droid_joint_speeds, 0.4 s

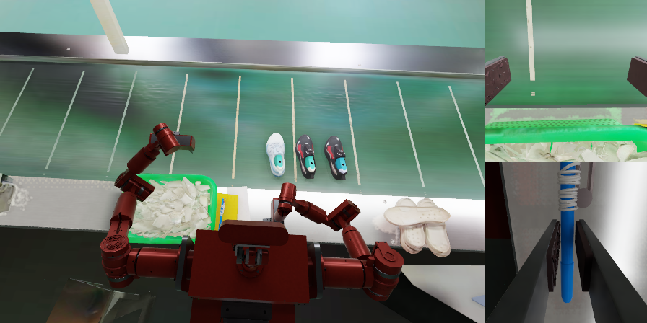R joints 147 -93 -145 -99 55 123 -11, 221 -106 13, 1 5 -100, 100 1 1, 12. L joints -144 -77 133 -103 -39 119 -54, 503 316 181, 28 -1 -96, 0 -100 1, 94. Camera -109 26 1298, 46 1 -89, 5 -100 1

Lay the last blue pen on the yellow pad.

[0.02, -0.02, 0.03, -0.01, 0.02, 0.05, 0.02, 1.00, 0.00, 0.00, 0.00, 0.00, 0.00, 0.00, 0.00, 0.01]
